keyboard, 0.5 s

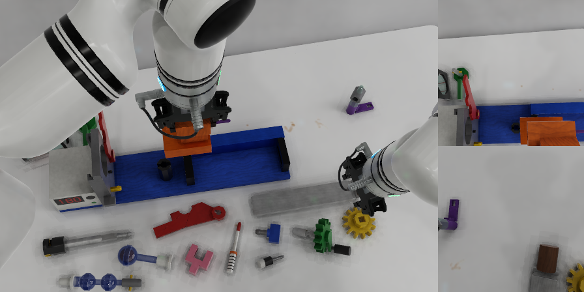R 210 699 284, 2 97 26, 33 24 -91, 38. L -34 539 313, -4 97 25, 99 0 15, 44. Camera 785, 0 89 46, 100 0 0

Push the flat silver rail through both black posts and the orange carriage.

R> d1 f7 w10 k3 e8 j1 x1 L> x44
